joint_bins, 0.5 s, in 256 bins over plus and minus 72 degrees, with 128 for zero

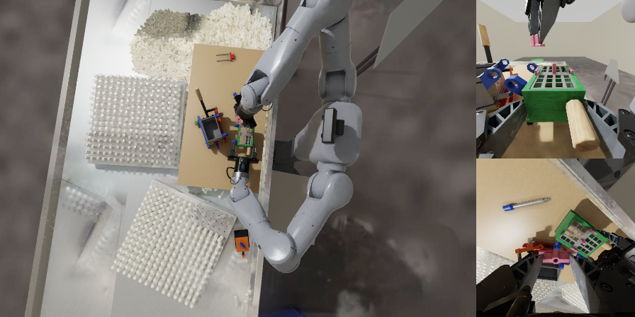R joints 60 -58 -44 -119 -12 -45 33, 351 -54 239, 22 16 -96, -56 83 1, 41. L joints 154 37 -114 -111 -78 -35 -34, 317 30 141, 0 -97 -26, -100 0 0, 70. Camera 334 175 1167, 1 -7 -100, -99 -10 0

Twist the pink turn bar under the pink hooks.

129 117 133 122 127 136 121 0 128 128 128 128 128 128 128 90
